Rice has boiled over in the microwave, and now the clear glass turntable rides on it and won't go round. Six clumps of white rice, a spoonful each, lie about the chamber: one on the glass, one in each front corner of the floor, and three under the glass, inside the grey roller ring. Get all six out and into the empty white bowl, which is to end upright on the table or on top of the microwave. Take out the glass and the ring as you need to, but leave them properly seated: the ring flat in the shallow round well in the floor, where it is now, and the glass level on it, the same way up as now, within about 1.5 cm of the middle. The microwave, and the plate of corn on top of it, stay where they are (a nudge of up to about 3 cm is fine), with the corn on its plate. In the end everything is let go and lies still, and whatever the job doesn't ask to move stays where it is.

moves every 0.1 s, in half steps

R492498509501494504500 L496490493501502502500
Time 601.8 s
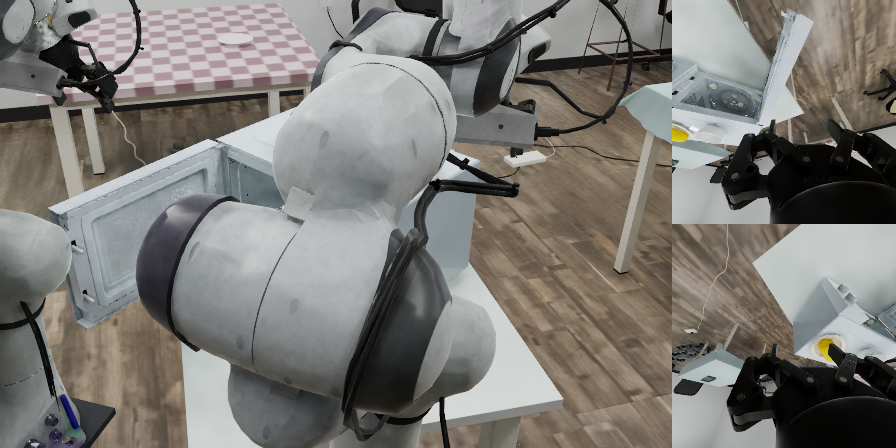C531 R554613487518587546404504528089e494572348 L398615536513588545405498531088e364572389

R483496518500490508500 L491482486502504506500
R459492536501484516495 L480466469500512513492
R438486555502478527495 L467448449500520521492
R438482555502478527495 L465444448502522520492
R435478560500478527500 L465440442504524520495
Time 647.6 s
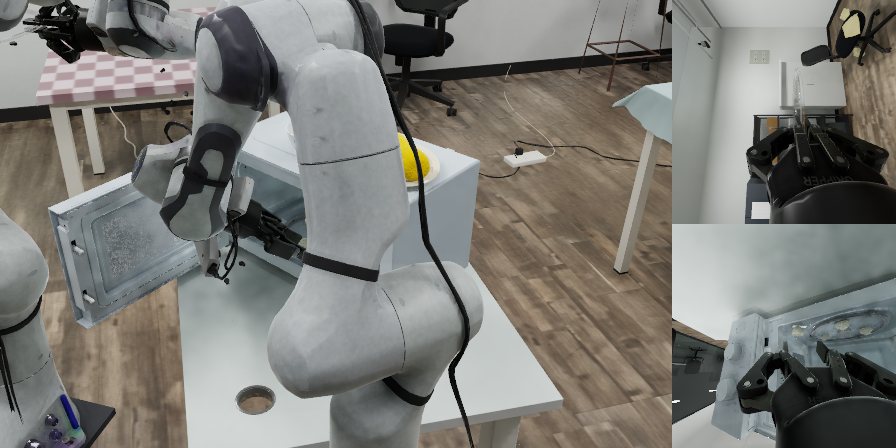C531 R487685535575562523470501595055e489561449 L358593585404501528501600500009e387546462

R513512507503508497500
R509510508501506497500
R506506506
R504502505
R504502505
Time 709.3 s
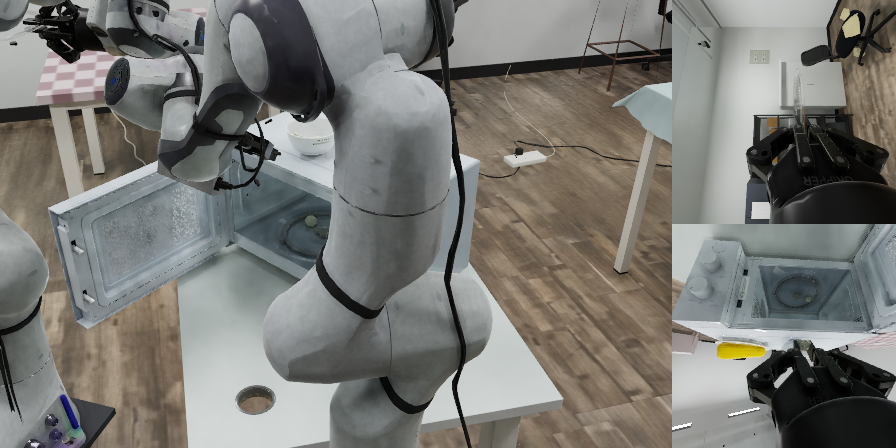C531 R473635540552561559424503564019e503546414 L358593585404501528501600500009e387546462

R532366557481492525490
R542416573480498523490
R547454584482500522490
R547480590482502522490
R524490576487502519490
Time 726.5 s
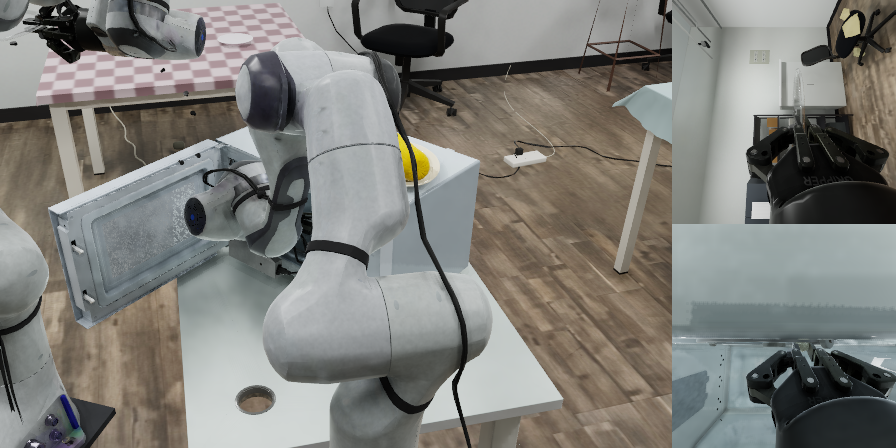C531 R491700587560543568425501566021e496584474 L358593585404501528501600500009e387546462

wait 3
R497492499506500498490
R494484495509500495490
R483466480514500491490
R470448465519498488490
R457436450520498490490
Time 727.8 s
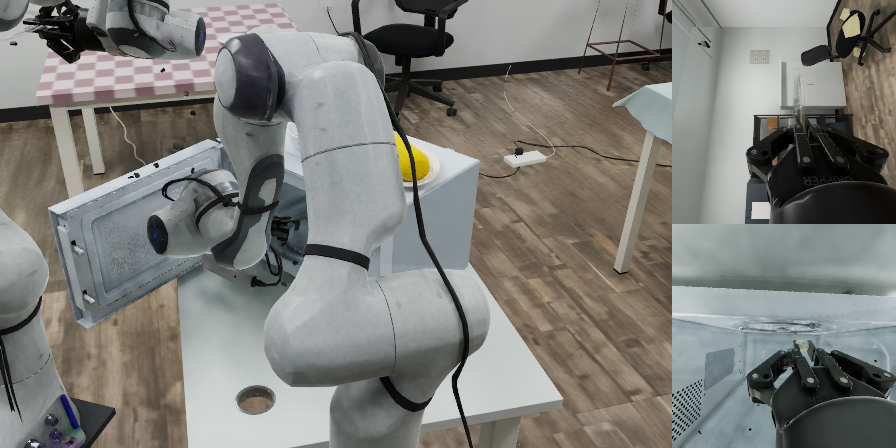C531 R479691568562536570424504565021e490575466 L358593585404501528501600500009e387546462

R466438450511500501490
R464440451511500501490
R461442447509502503490
R454440441509502503490
R459442454509500503490
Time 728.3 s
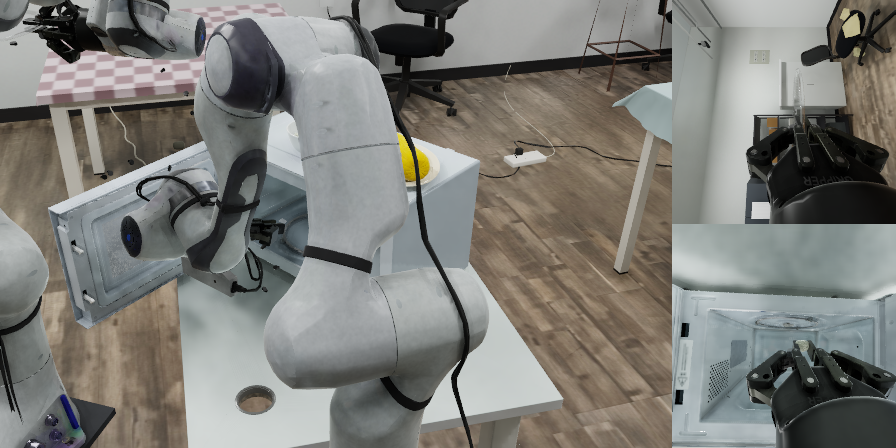C531 R472686556562537569425505566021e489569459 L358593585404501528501600500009e387546462

R458438452509500503490
R457436450509500503490
R453432443509502503490
R463438461509500503490
R468416466508500506490
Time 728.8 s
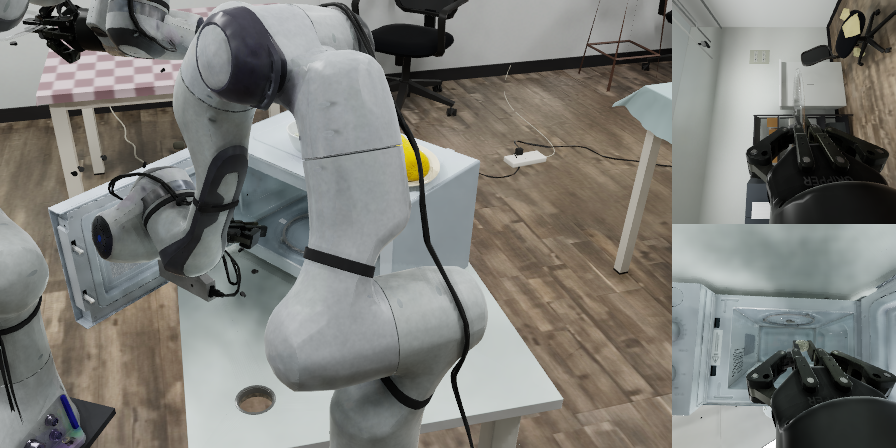C531 R465680544562539568425504566021e488563451 L358593585404501528501600500009e387546462

R478396469504502507490
R498362486500504508490
R511334503497504511490
R524318518496504514490
R523360520498500513490
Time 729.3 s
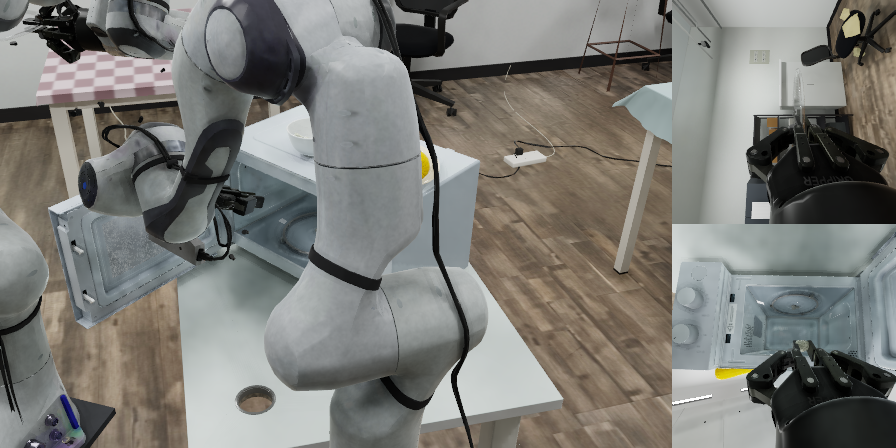C531 R466659541563544564428504569021e493554437 L358593585404501528501600500009e387546462

R528362523498500513490
R529364520496502514490
R531348524494504514490
R532330530495504516490
R518362530500502513490
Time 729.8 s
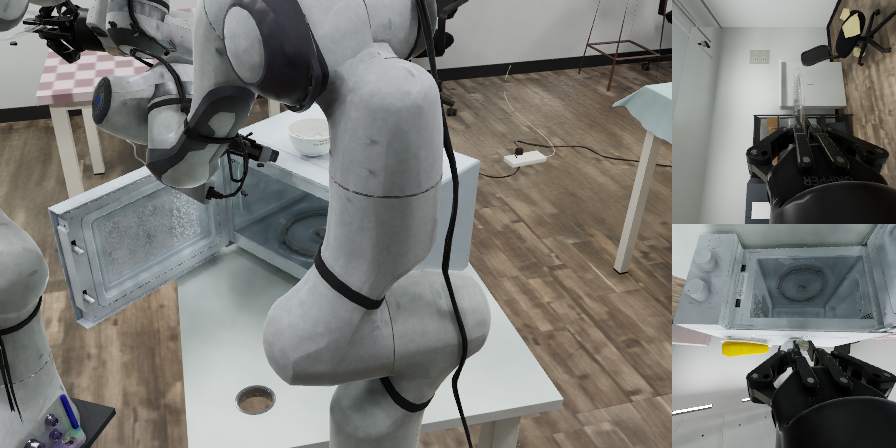C531 R474636542562553558430504571021e501547421 L358593585404501528501600500009e387546462

R519360534500502513490
R526384544495500516490
R537392560488500523490
R550424579485496526490
R557454589486494528490
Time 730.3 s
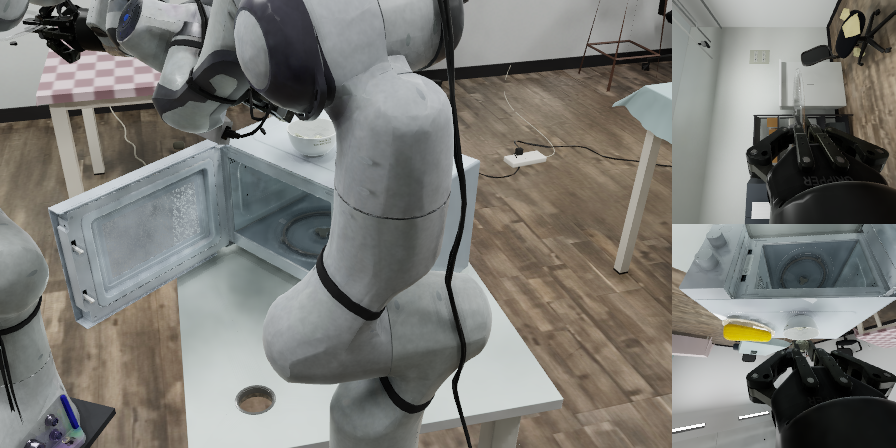C531 R481622547556565552430504571021e505546414 L358593585404501528501600500009e387546462

R553480590485494526490
R548504588486494523490
R539516586488494521490
R529524585489494518490
R517514574493496513490
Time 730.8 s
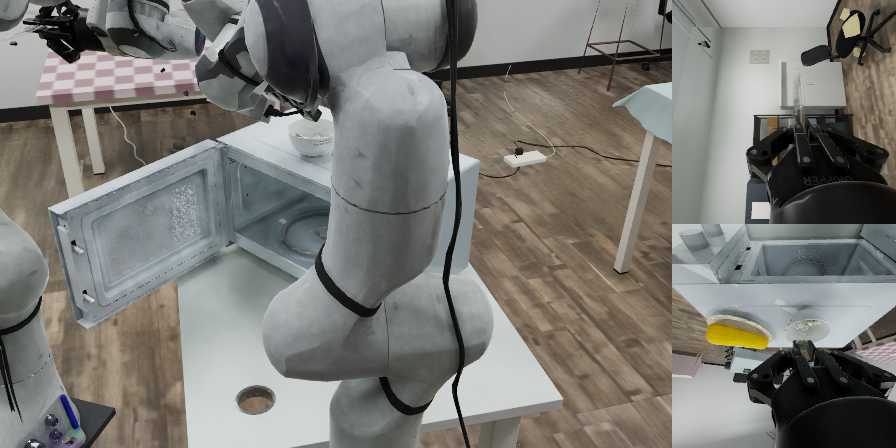C531 R492627555544577545427502568021e507546418 L358593585404501528501600500009e387546462

R510514566496496508490
R503512558
R502510552501498504490
R503506549
R505502549503498503490
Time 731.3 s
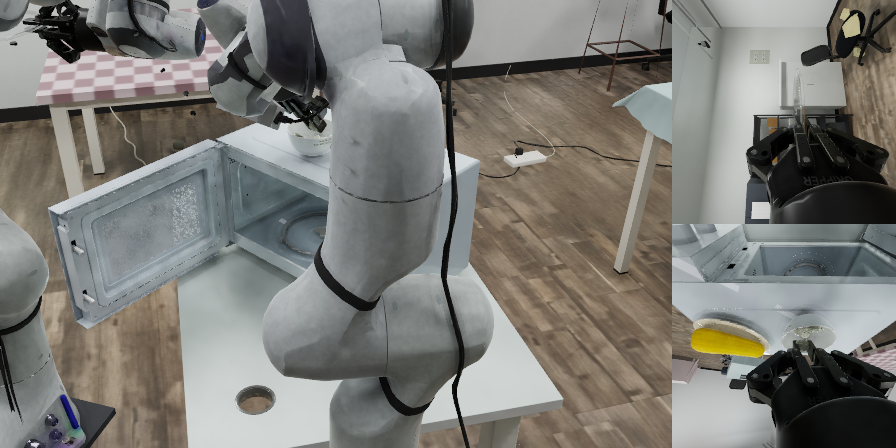C531 R493633559542580543426503567021e507547423 L358593585404501528501600500009e387546462

R504496547
R504494545
R503494543
R503496543
R502496541
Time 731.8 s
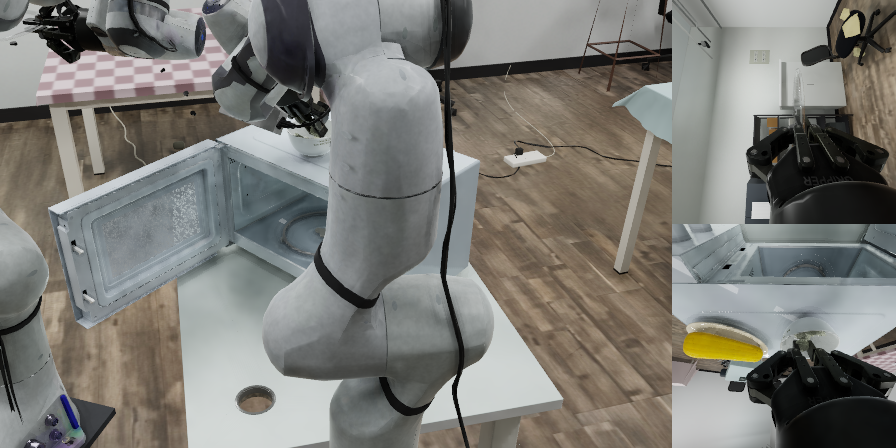C531 R494637560541581542426502567021e507547425 L358593585404501528501600500009e387546462

R502492541506500500515
R504486541506500500515
R504482539506500500515
R504480539506500500508
R502480539506500500500
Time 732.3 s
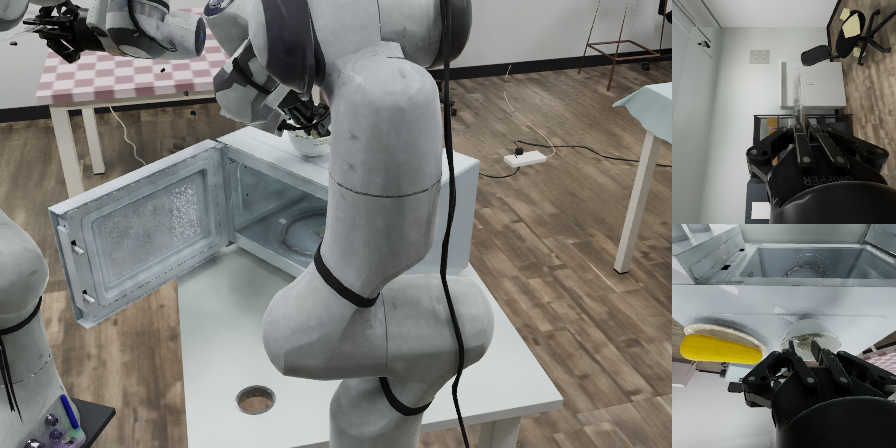C531 R494637560540581542426502567036e507548426 L358593585404501528501600500009e387546462

R502480539506500500500
R502482535
R500488527
R499494517
R499498509
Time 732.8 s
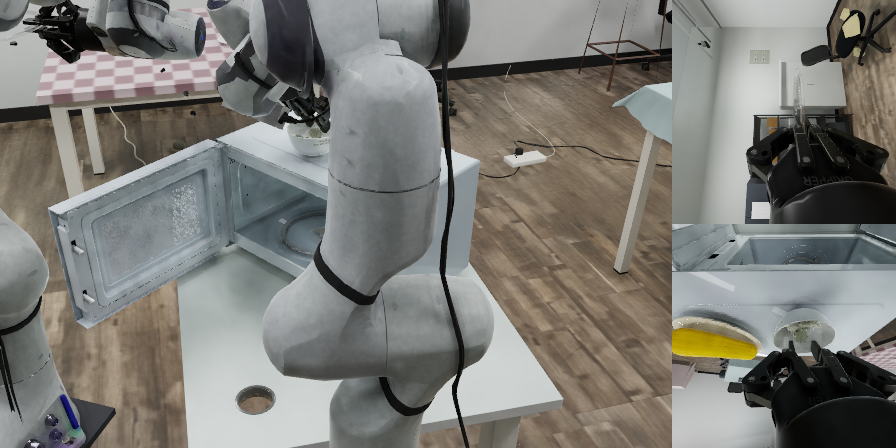C531 R494635565540581544426500567035e507548429 L358593585404501528501600500009e387546462

hold
hold
R501496496
R498496494
R500498494
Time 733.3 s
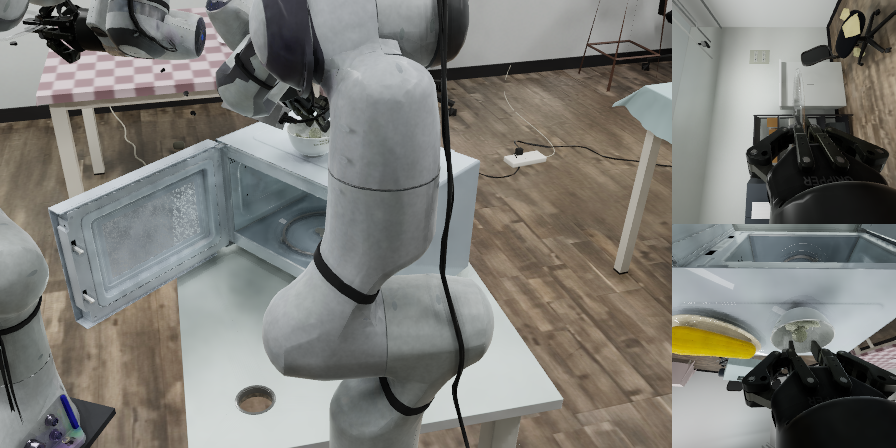C531 R494636565540580544426501567035e507548429 L358593585404501528501600500009e387546462

R501498496
R503498495
R503498495
R503498495
R503498495
R503498495
R503498495
R501498496
R501498496
R501498496
R501498496
R501500496
R501500496
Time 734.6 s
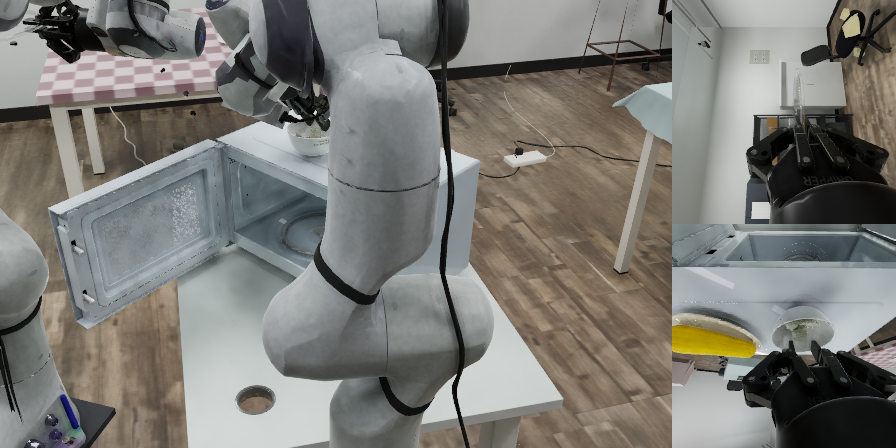C531 R494635565540580544426500567035e507548429 L358593585404501528501600500009e387546462

R501502496
R501502496
R501502496
hold
hold
hold
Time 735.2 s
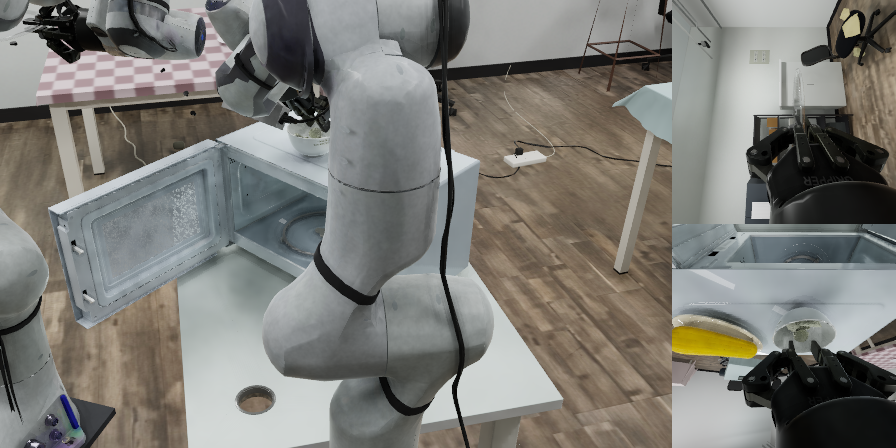C531 R494635565541580544426501567035e507548428 L358593585404501528501600500009e387546462

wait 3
R499490503
R499480503
R501450502
R503426501
R519412500490500501510
R532412501482500503510
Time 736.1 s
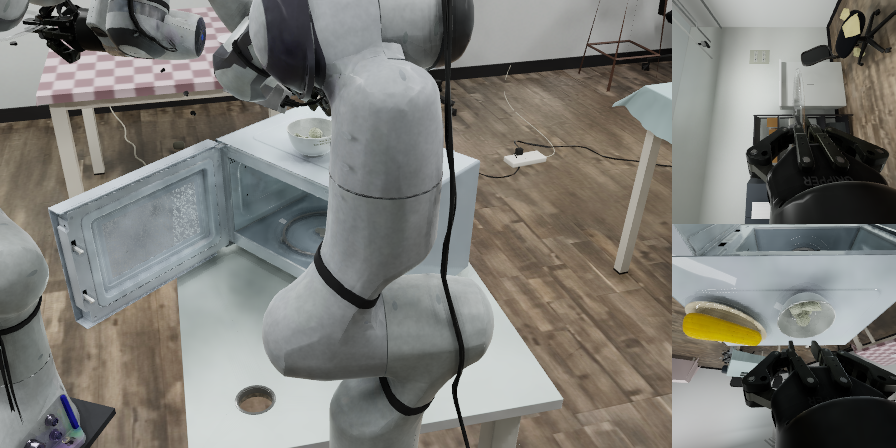C531 R497625564543579544427502568040e507547425 L358593585404501528501600500009e387546462

R530432503481498506510
R546450507478498509519 L506502494500502500491
R561466506473498513519 L513504490500504500491
R574470508469498514517 L522506483500506500491
R556478512476498512505 L520506483500506500491
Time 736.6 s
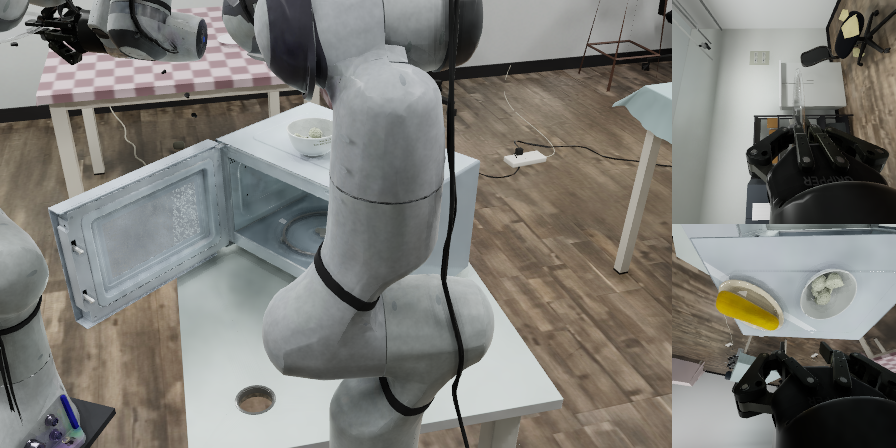C531 R509615561541585532428509569064e509547423 L360593585404501529501600499009e387546461

R555478514477496513518 L537508465500512500491
R553482515476496516518 L553512448502518499491
R554482519474496517517 L558512438504520499491
R546486526478496517511 L566510429504522499491
R530494530484496516507 L567510425504524499491
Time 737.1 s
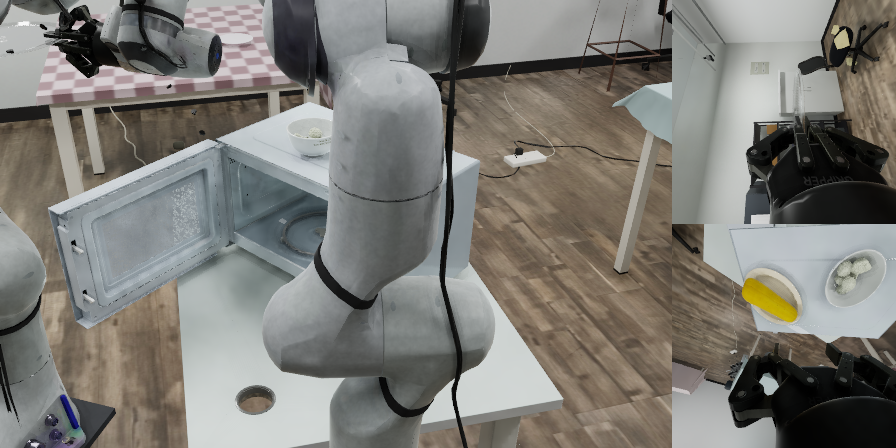C531 R521609559537590522428513568085e511547425 L370597579408502539501600498009e384545457

R518502530486494515506 L566510423504524499491
R505508528489494512500 L547506437504520499491
R498508528491494511500 L547508435504520499491
R491508526493494511500 L549510435504520499491
R491508526495496510500 L559512427504522499491
